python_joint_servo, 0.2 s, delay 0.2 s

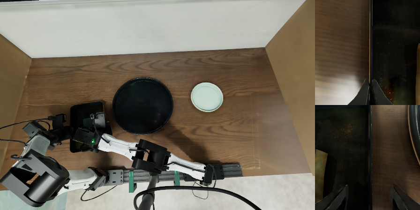R joints 70 147 122 -40 33 60, 277 266 34, 62 15 -77, 11 -99 -10, 45. L joints 48 95 46 -26 22 36, 254 444 39, 44 -6 -90, 13 -98 12, 3. Camera 79 -29 872, 33 -1 -94, -5 -100 -1
right.servo_j([1.230, 2.569, 2.121, -0.696, 0.576, 1.045])
right.gripper.move(0.045)
left.servo_j([0.837, 1.659, 0.810, -0.450, 0.381, 0.635])
left.gripper.move(0.003)

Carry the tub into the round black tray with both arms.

right.servo_j([1.229, 2.564, 2.113, -0.695, 0.576, 1.044])
right.gripper.move(0.000)
left.servo_j([0.834, 1.659, 0.810, -0.449, 0.375, 0.636])
left.gripper.move(0.000)
